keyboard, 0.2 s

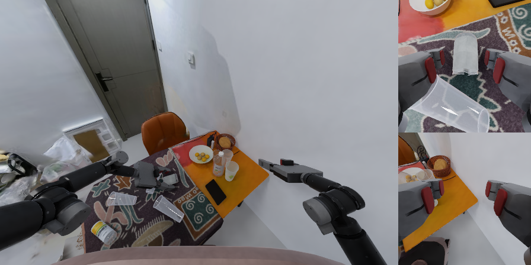R 420 661 459, 2 67 74, 100 0 -2, 106. L -199 869 459, 53 80 29, 32 13 -94, 106. Base. Camera 906, 0 68 73, 100 0 0

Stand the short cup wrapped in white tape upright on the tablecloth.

L> d2 f4 s2
